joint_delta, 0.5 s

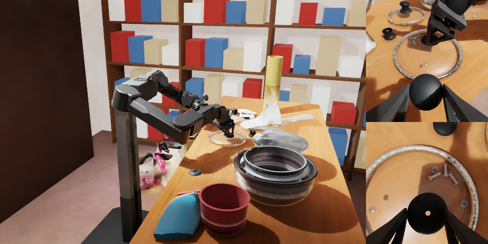R joints -73 14 78 -86 -71 -16 69, 619 62 49, 28 37 -89, 81 -59 0, 51. L joints 31 -53 -51 141 46 41 -51, 478 153 89, 75 -42 -50, -49 -87 0, 46. Torso joints 20. Base. Camera 947 -1691 758, -31 89 -34, 95 32 0

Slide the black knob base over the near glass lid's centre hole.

R494493508497493503495497 L500500500500500500500493 B500500499
